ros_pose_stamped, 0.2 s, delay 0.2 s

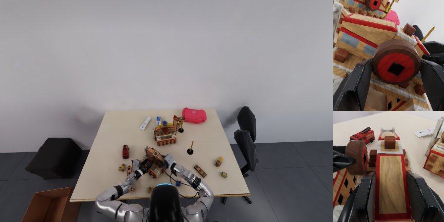R 331 33 134, 58 78 -24, 80 -60 0, 31. L 318 108 120, 79 -61 -4, -51 -70 50, 51. Camera -61 -8 1004, 70 1 -72, 2 -100 1
right_pose: {position: {x: 0.3306, y: 0.0333, z: 0.1335}, orientation: {x: -0.706, y: -0.350, z: -0.550, w: 0.276}}
right_gripper: {position: 0.0311}
left_pose: {position: {x: 0.3185, y: 0.1082, z: 0.1203}, orientation: {x: 0.719, y: -0.047, z: 0.577, w: 0.385}}
left_gripper: {position: 0.0512}

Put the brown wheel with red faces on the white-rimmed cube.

right_pose: {position: {x: 0.3308, y: 0.0342, z: 0.1366}, orientation: {x: -0.702, y: -0.349, z: -0.555, w: 0.279}}
right_gripper: {position: 0.0000}
left_pose: {position: {x: 0.3193, y: 0.0996, z: 0.1293}, orientation: {x: 0.706, y: -0.042, z: 0.588, w: 0.391}}
left_gripper: {position: 0.0110}
